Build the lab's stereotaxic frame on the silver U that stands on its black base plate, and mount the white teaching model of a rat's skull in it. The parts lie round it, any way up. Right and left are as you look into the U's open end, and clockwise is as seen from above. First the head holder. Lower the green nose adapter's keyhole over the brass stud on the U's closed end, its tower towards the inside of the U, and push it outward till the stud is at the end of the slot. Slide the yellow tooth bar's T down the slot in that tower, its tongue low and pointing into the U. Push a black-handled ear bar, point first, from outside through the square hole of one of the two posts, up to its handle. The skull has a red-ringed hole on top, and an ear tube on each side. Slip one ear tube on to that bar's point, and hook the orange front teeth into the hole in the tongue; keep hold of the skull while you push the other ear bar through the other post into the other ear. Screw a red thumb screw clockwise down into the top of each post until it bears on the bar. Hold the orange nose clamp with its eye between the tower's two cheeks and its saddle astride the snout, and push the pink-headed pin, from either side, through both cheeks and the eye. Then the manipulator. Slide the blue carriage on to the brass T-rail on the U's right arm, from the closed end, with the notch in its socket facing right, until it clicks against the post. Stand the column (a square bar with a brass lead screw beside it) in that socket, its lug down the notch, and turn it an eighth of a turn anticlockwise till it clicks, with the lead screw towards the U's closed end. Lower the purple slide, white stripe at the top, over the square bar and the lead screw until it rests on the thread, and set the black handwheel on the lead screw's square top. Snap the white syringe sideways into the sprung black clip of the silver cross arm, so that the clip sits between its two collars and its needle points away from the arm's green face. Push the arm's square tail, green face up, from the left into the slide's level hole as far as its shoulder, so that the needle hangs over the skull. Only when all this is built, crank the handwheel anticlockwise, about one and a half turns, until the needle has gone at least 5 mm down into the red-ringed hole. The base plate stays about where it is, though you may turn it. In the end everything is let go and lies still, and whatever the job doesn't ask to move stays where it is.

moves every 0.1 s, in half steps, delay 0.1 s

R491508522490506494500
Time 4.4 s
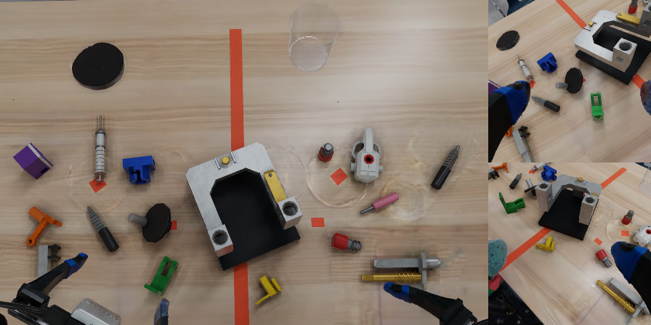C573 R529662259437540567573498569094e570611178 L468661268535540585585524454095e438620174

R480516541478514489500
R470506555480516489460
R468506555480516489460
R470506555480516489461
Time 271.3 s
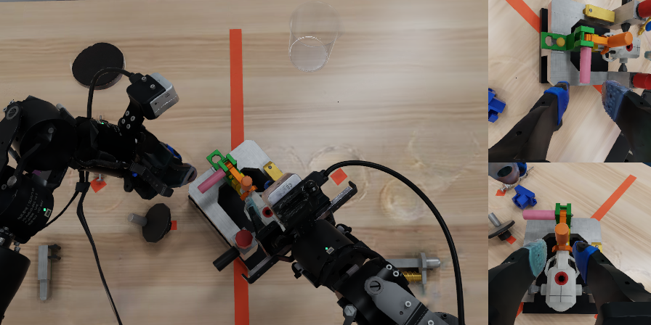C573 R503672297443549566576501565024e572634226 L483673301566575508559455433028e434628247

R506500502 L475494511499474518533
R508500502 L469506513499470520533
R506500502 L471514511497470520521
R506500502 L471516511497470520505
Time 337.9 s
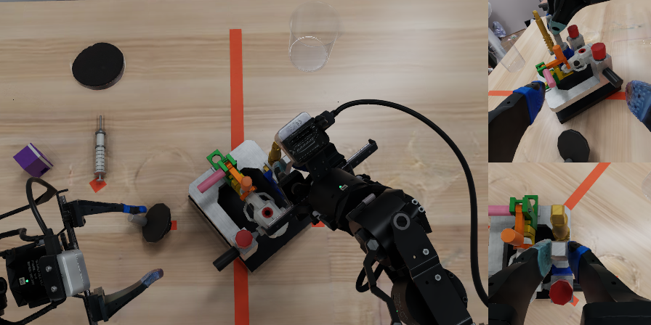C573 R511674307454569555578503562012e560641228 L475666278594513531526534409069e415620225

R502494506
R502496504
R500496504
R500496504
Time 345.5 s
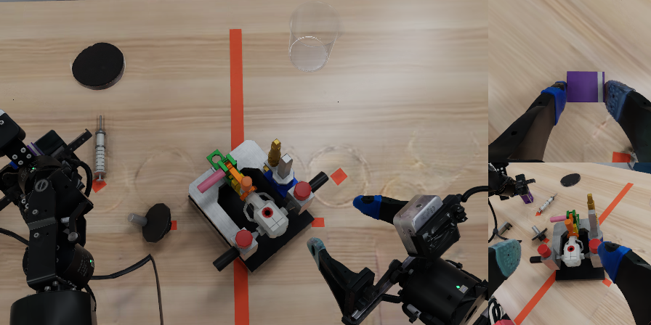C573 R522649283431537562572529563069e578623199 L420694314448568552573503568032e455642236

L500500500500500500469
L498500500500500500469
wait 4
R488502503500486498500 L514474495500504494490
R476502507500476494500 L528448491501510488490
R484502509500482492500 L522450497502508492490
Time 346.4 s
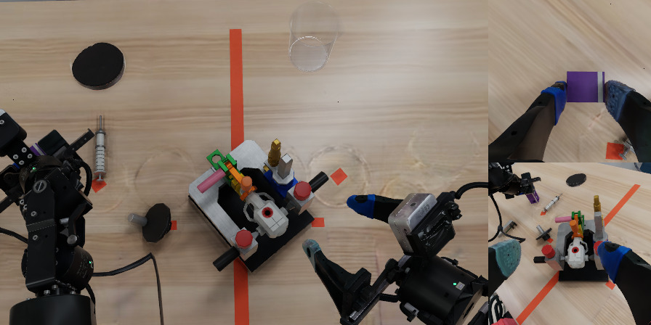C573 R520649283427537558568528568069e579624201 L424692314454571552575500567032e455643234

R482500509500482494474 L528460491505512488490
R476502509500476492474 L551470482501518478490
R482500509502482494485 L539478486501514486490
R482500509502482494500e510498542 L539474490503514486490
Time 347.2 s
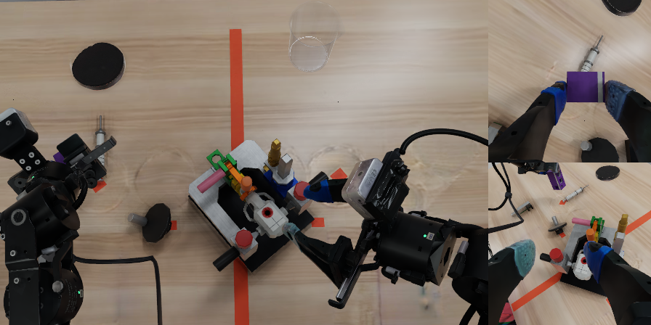C573 R511650286417544536549523584044e581626218 L441680309483578561584479550032e454645224

R481498511502484496500 L539476488503514484490
R477496511502484496500e496498544 L537474488503514484490
R470500509500476494500e491498556 L553472480501518478490
R478498509500480496500 L539476486503514484490
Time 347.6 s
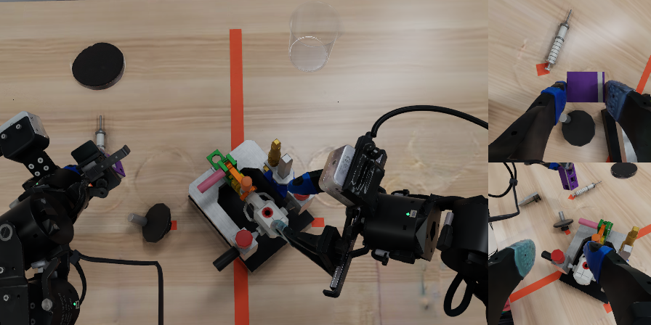C573 R507650287415548524537521591044e580626225 L451675306502578562585466540032e453646221

R492498508500494500500 L539476486503514484490
R494498502 L553474480501518478490
R496498502e508488508 L541478486501514484490e482498491
R496498502e510486510 L539478486501512482490e478498493
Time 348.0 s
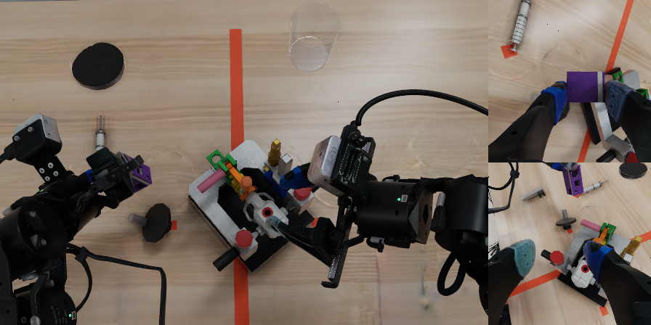C573 R505650287415549519532520592044e579626230 L461670303520576562584454529032e453646219

L551474480501518478490
R502500504 L541480486501514484490
L541478486501514484490
L557472481501520478490e488498497
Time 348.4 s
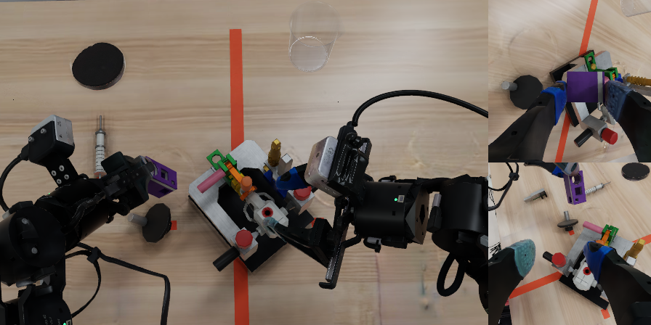C573 R504650287415549519532520593044e580625231 L469666300536572560579443521032e451645218

Re512482509 L543476486503514484490e480496495
Re514478509 L539480484501514486490
L551474480501518478490
L543478484501514482490
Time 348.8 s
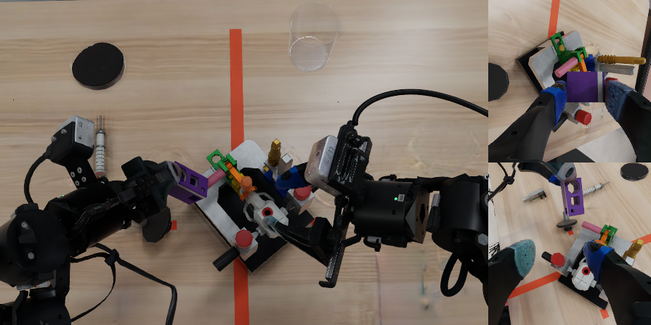C573 R504650288415549519532520593044e581623232 L479661297553564555572432511032e450645218

L541480486501514484490e488498501
L547478484501516482490e484496501
L539482484501514486490
Re510482508 L520490493500508492490
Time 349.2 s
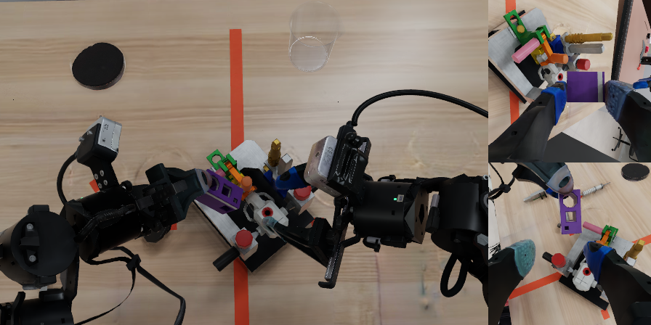C573 R504650288415548519532520593044e582622232 L489656294567556549563422503032e449645218

Re510482508 L520490493500508492490
L524488491500508490490
L524488491500508490490e490498504
L520490493500508492490e488498503
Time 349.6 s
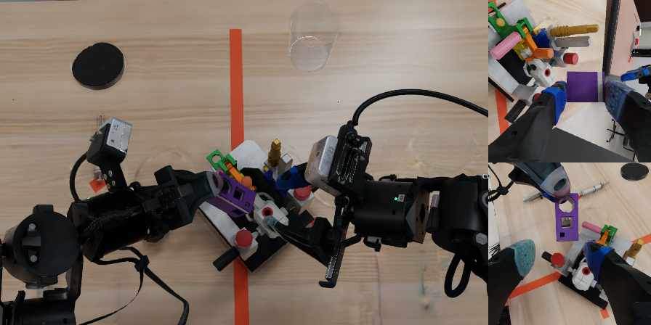C573 R504650288415549519532520593044e583621233 L493654292573551546558418499032e450645218

L512496495500506496490
L510494498
Re508484506 L514492497500504496490
Re508484506 L514492497500506494490
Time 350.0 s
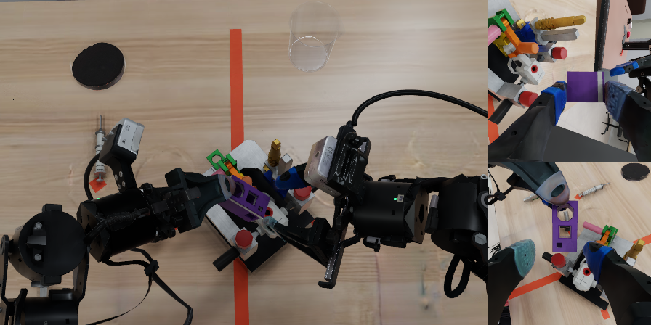C573 R504650288414548519532520593044e583620233 L496653291576548544555416497032e449645219

L512494497500504496490
L508498496
L504498498
hold
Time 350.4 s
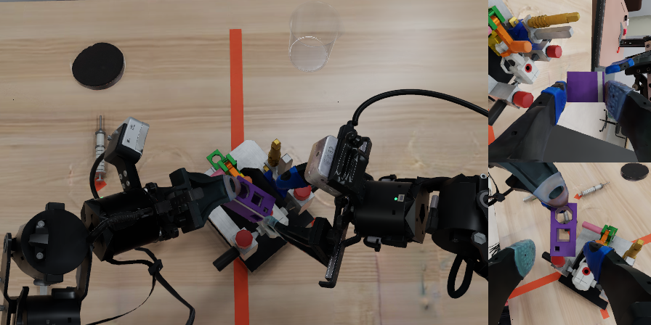C573 R504650288415549519532520593044e584619234 L497652291578547542553415496032e449645219

hold
hold
hold
R492508502
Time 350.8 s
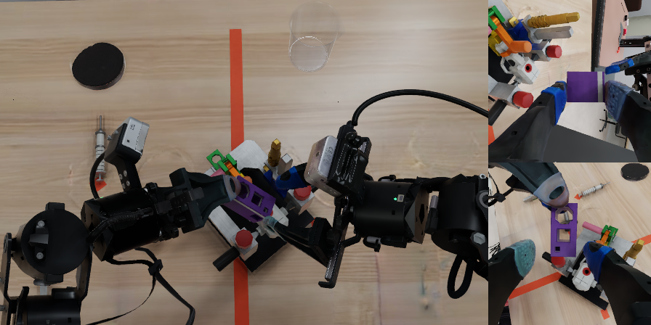C573 R504650288415549519532520593044e583619234 L497652291578547542553415496032e449645219

R484514503
R478516505500502500500
R474512503
R474512503
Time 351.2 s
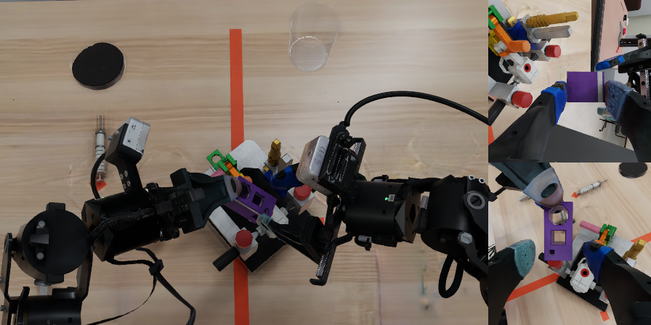C573 R503653289416550520534520592044e582620235 L498652291578547542553415496032e449645219

R474512503
R476508503
R484504501e495498514
R486502499e497496514
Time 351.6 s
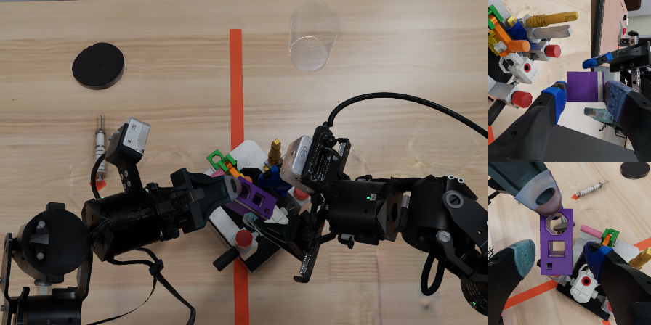C573 R499655290415549520534520592044e580623236 L498652291578547542553415496032e449645219

R486504499
R486508503
R482506503
R484502499500498500460
